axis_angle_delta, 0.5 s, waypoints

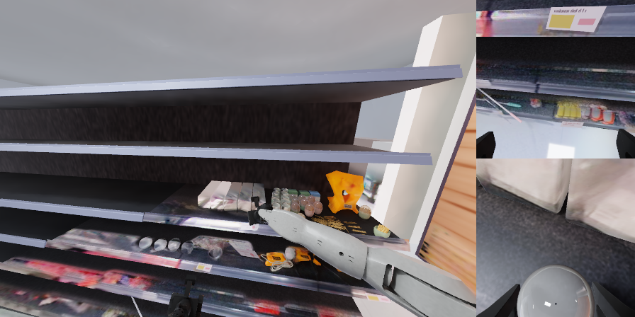R 805 -38 18, 72 14 -68, 20 -98 0, 51. L 597 285 -248, 77 9 -63, -1 -99 -16, 90. Base. Camera 138 60 526, 97 0 -23, 0 -100 0

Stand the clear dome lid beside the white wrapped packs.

right position: 0.3 -0.3 0.0; rotation: -0.05 -0.57 -0.82 0.3; gripper: 6.6
left position: 0.0 0.0 0.0; gripper: 8.9
base: 0.0 0.0 0.0
